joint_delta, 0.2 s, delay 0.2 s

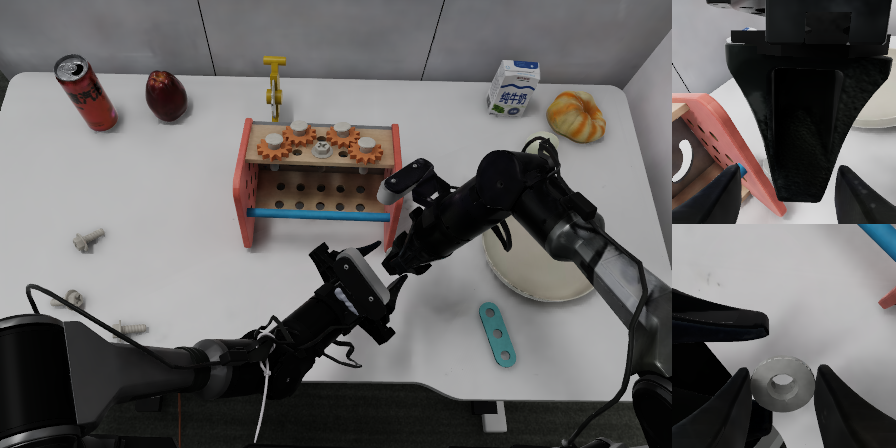R joints 25 95 -67 26 64 -32, 263 -101 169, -6 43 -90, 69 -64 -35, 32. L joints -69 103 -46 -41 -40 42, 251 -81 167, 69 -63 -35, -72 -65 -25, 48. Camera -2 -5 851, 41 -1 -91, 3 -100 3

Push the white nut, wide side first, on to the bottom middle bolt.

R500500500500500500468 L510521477515516492501
